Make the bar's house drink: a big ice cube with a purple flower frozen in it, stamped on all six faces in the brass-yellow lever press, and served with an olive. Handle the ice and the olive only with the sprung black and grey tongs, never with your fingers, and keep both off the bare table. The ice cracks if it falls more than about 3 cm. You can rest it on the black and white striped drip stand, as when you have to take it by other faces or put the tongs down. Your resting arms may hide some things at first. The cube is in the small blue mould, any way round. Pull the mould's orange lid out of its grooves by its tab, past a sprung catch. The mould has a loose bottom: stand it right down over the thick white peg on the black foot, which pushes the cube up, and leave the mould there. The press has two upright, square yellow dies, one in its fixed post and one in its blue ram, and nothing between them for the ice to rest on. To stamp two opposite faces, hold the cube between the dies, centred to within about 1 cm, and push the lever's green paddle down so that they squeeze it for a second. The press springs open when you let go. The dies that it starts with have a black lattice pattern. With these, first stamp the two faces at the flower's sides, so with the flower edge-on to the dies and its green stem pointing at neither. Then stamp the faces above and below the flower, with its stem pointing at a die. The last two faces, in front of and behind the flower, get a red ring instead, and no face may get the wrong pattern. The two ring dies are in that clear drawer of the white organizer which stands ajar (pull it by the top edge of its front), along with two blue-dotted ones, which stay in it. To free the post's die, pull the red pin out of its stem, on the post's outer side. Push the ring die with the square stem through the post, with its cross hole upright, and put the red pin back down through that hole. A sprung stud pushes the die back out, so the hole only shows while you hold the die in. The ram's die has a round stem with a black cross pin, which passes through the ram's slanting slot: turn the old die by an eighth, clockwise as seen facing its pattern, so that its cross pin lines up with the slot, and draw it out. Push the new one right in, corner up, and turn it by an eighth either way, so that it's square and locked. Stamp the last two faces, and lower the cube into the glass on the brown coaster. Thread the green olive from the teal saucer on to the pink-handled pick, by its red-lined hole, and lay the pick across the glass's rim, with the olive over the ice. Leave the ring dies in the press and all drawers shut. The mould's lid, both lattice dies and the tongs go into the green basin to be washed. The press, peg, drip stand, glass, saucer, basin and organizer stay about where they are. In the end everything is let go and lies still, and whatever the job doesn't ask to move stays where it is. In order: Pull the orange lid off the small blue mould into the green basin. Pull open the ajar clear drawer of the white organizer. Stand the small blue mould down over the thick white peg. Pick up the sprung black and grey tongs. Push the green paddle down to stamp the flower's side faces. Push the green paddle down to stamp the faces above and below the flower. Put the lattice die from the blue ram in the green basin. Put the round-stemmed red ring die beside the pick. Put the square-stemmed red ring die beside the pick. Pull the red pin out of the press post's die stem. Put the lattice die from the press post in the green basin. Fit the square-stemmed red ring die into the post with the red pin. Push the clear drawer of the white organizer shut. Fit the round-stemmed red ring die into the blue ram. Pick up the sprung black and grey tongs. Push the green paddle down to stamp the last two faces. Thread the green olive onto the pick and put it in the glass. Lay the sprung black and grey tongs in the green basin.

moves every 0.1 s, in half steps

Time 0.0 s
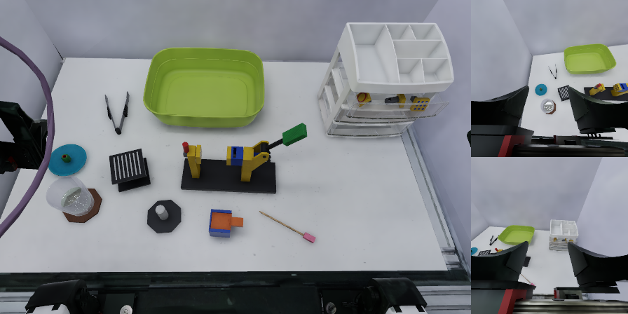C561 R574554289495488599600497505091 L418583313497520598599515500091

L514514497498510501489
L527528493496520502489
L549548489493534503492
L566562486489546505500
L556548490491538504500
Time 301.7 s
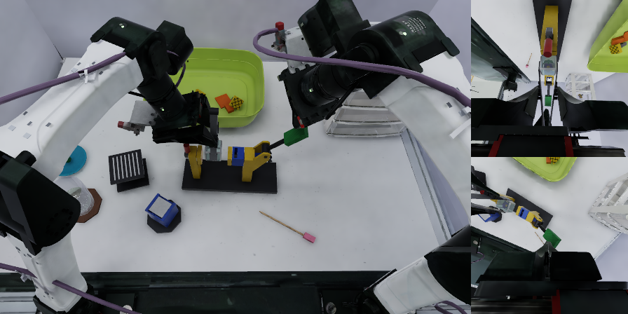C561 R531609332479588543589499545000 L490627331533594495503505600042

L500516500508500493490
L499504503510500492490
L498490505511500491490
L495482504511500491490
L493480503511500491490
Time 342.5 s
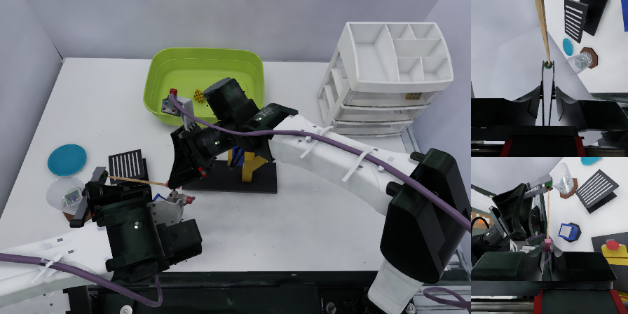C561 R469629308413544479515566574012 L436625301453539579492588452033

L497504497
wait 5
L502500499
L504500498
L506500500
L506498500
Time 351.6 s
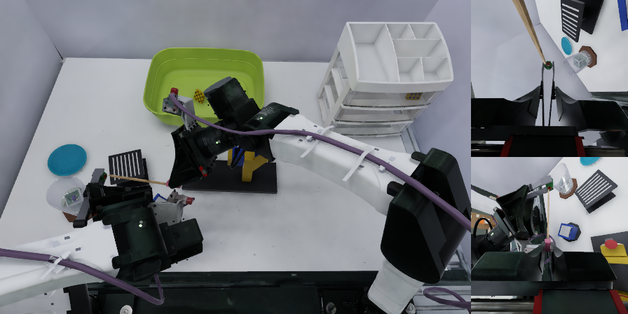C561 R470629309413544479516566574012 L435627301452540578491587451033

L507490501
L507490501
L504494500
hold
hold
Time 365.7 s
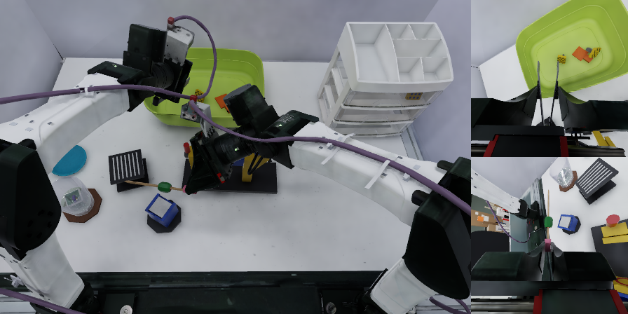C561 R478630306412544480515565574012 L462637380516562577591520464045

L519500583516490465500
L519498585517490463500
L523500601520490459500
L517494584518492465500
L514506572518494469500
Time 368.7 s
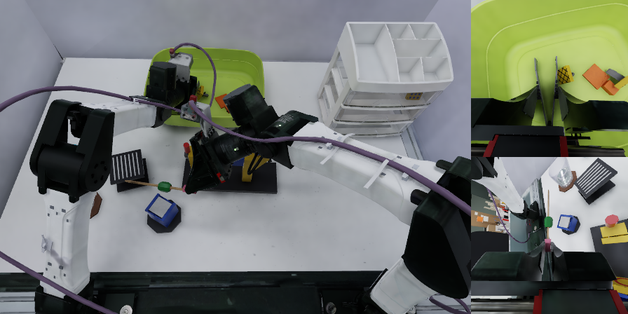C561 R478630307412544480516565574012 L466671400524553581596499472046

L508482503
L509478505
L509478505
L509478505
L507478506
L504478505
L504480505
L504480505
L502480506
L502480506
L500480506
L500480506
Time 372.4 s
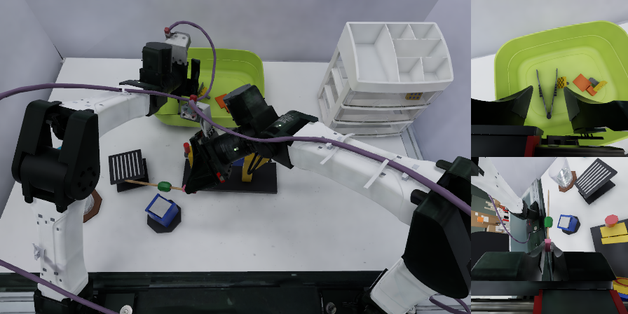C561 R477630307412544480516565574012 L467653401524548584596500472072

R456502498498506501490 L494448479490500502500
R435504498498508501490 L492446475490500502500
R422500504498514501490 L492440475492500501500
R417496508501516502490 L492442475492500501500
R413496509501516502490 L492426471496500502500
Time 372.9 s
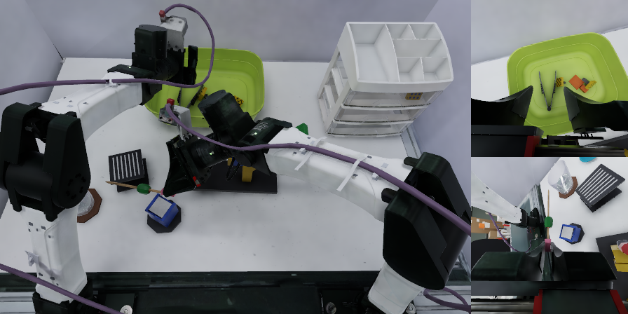C561 R465632306412544483520567572012 L466641399524548584596500472072

R414496511499518503490 L491416467500500500500
R414494516499518503490 L489414463500500500500
R410496513499520503490 L489410463502502499500
R409496511499520503490 L489412463502502499500
R411496510499520503490 L489418463502502499500
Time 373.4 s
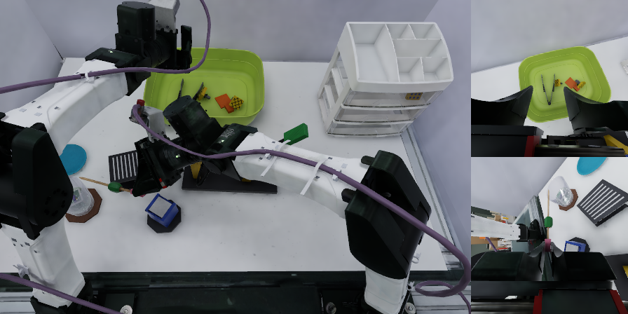C561 R449633306411544489526568569012 L465623395525543587596500472072

R411496510499520503490 L489418463502502499500
R410496513499520503490 L489418463502502499500
R413496514499520503490 L489418463502502499500
R412496512499520503490 L489418463502502499500
R413498509499520503490 L489420463
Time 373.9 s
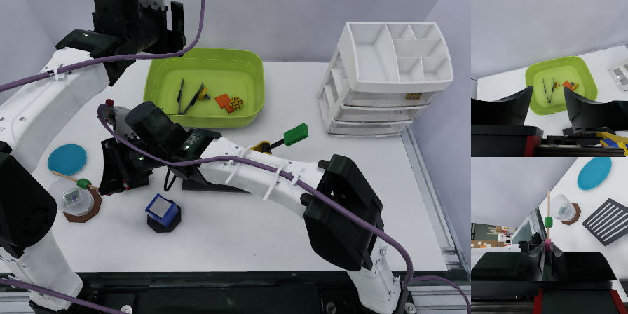C561 R433633308410543496530569566012 L464605390526537589596500472072

R419500507498518501490 L490428465500502500500
R446502505497514499490 L492456471
R457512505497514497490 L494478474494502500500
R465516503496514495490 L494492479492502501500
R461514505497514497490 L496494484492502501500
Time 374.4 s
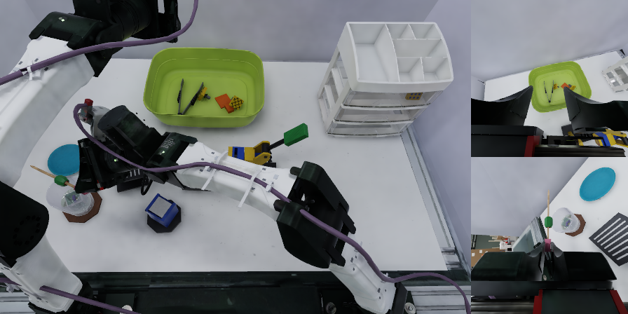C561 R421634309409541502533570563012 L463594387526533591596500472072

R461516501497510497490 L496494484492502501500
R469516498497508497490 L496492484494502502500
R480512499498508496490 L497496486
R489514500498506496490 L497502488494502502500
R494514500500506496490 L497504488494502500500
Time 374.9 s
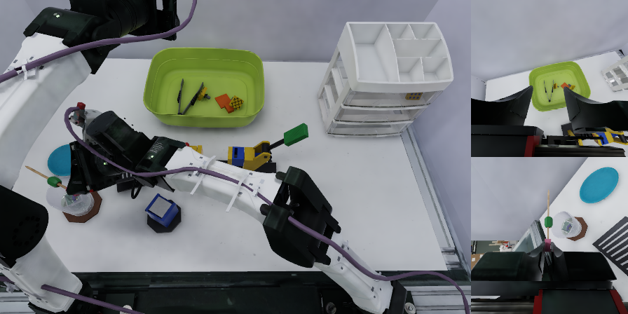C561 R417636309409542504536571561012 L463593386526534590596500472072

R494516500 L498506490494502500500
R493522499 L498504490494502500500
R495522498 L498502490
R494518496 L497502493
R494514496 L498502494
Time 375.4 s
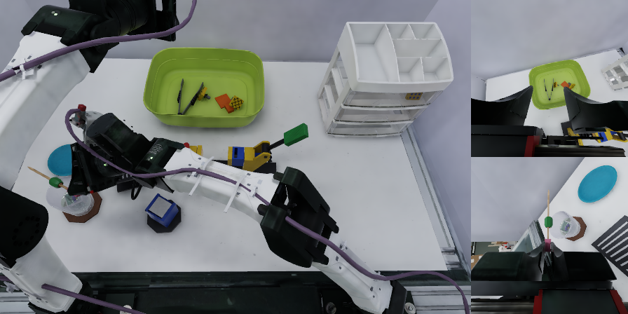C561 R417638309410543505537571560012 L462593385526536590596500472072

R495512498 L498502496
R495512498
R497512497
R497510497
R497508497
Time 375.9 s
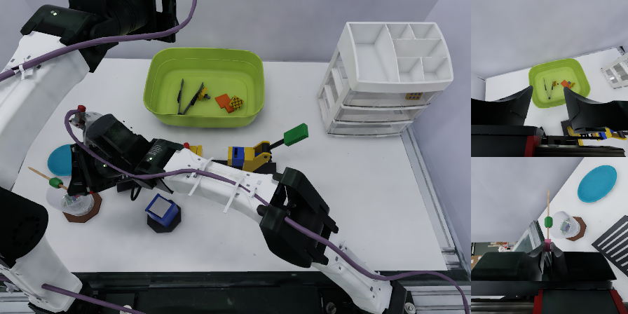C561 R416638309410543505537570561012 L463594385526537589596499472072

R497510497
R499510498
R501510502
R503510501
R501504502
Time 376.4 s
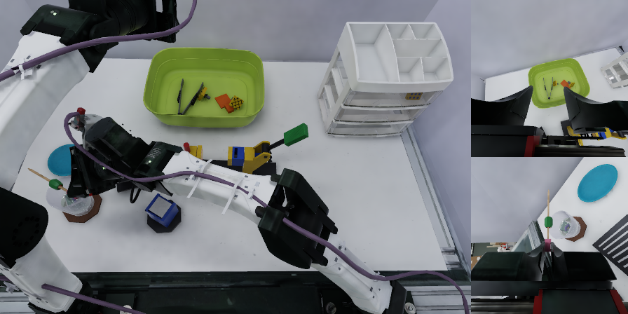C561 R416639308410543506538570561012 L463593385527537589596499472072

hold
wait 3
R497502503
R491508506
R490512506
R488512507
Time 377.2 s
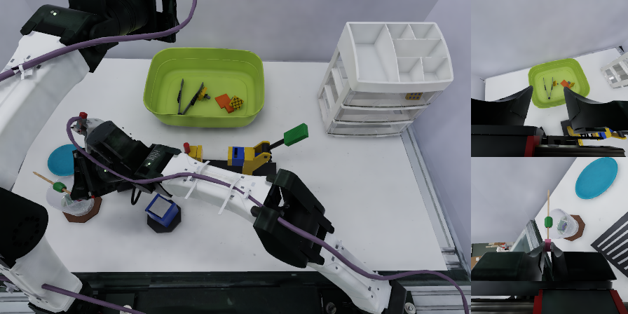C561 R416644308411545506539570560012 L463593385527537589596499472072

R490502506
R491490506503500507490
R491480506504500509490
R493486505503500507490
R497496503502500506490
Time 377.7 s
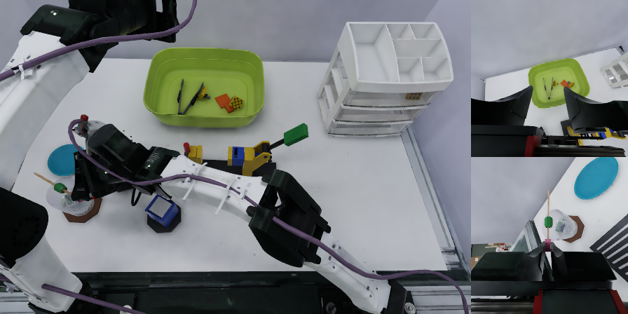C561 R414645309410544506538570560012 L463593385527537589596499472072

R499502503
R501510502
R501508502
R501508502
R501506502
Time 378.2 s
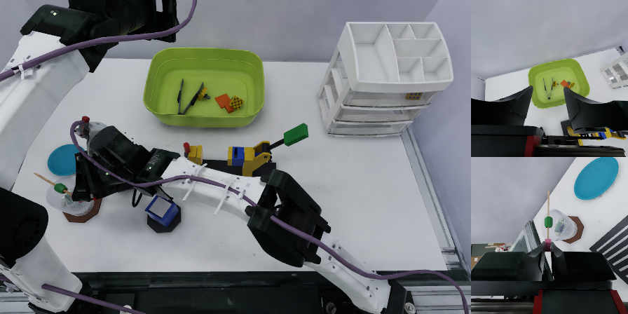C561 R414647309410543506538570560012 L463593385527536589596499472072

R501504502
hold
hold
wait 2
R501504502
hold
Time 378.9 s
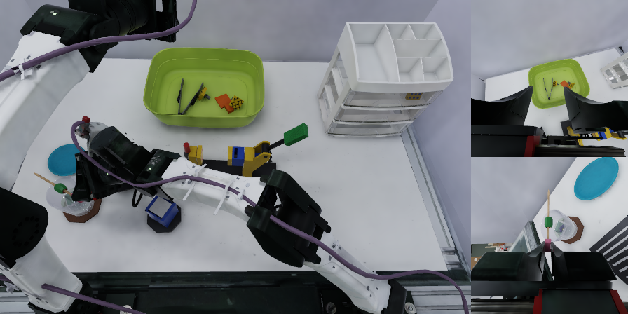C561 R414647309410543506537570561012 L463593385527536589596499472072

hold
hold
hold
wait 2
R500500500500500500514
R500500500500500500514
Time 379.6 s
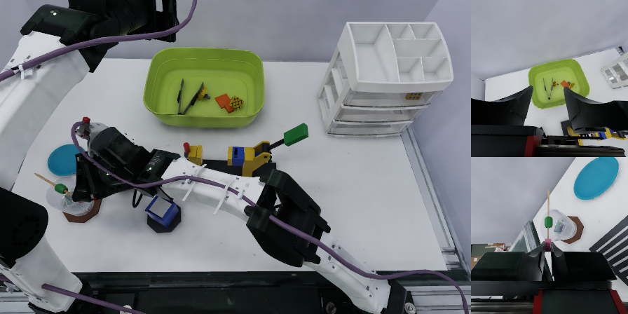C561 R414647309410543506537570561018 L463593385527536589596499472072

R500500500500500500513
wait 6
R505490507
R509480511500502500500
R513466512
R515452511
R523424514
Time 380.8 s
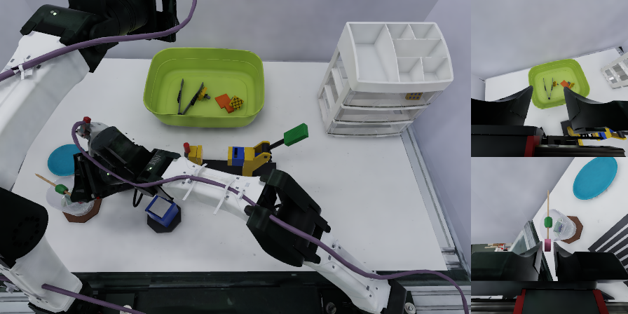C561 R415648310410544506538570560025 L463593385527536589596499472072

R529396514
R529376512
R526362511503500507500
R519370505506498509500
R514386498506498510500
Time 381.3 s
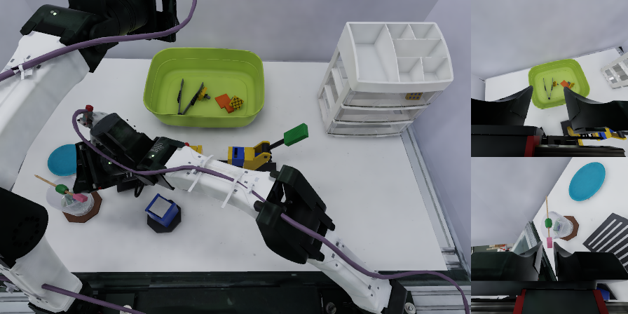C561 R418642312412546507542570558025 L463593385527536589596499472072

R513406495506496509500
R512420493505496507500
R511424495505496507500
R510422494506496509500
R507422497506498510500
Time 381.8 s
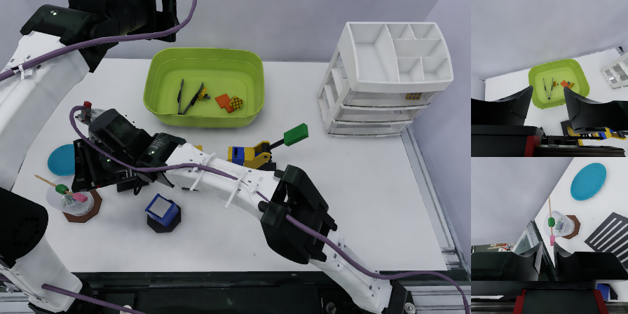C561 R419638312412547507541570558025 L463593385527536589596499472072

R504432500506498510500
R501458502505498507500
R500494504
R501528502
R502540499495500493500
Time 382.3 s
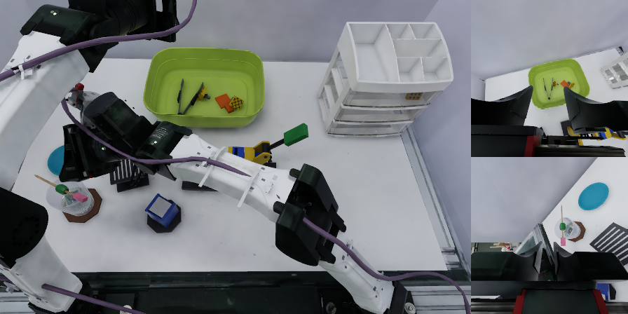C561 R419626312409540507536570561025 L463593385527536589596499472072

R500536500495500493500
R500536500496500495500
R500534500496502495500
R498534501498502494500
R496522502
R494510502
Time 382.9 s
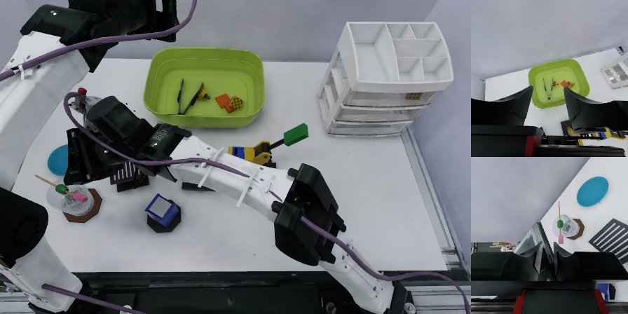C561 R420629312410543507538570560025 L463593385527536589596499472072

R494508502
R494508502
R494506502
R496502502
R496496502
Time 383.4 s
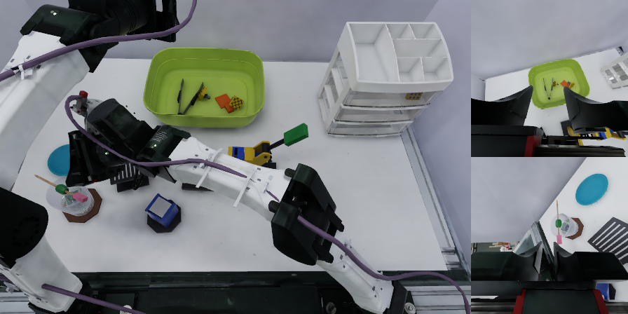C561 R419632312410544506538570560025 L463593385527536589596499472072

R496490502
R498490501
R498492501
R499492503
R501494502
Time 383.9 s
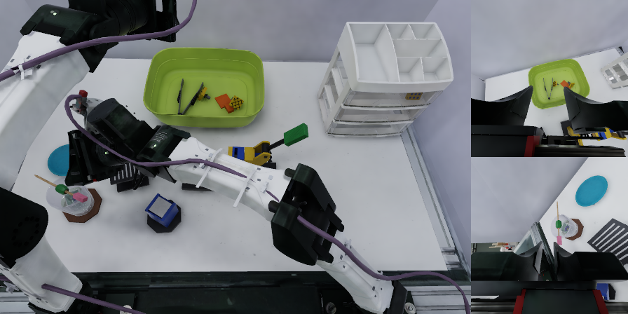C561 R419631312410543507538570560025 L463593385527536589596499472072

R501494502
R500494500
R499494498
R500494500
R500494500
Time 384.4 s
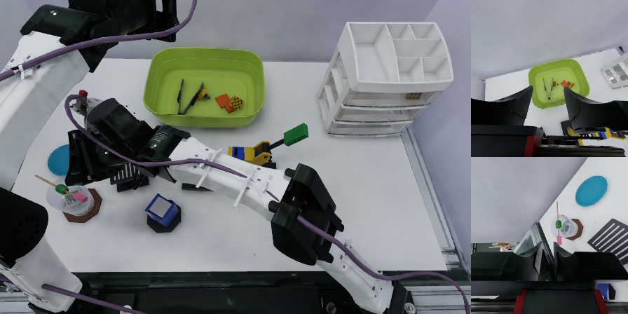C561 R419631312410543507538570560025 L463593385527536589596499472072

R500494500
R499494498
R500494500
R500494500
R500494500
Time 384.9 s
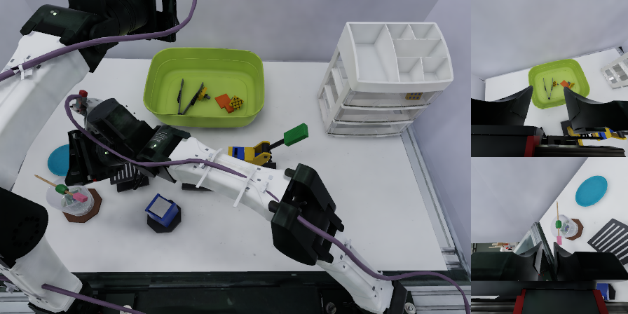C561 R419631312410543507538570560025 L463593385527536589596499472072

R500494500
done
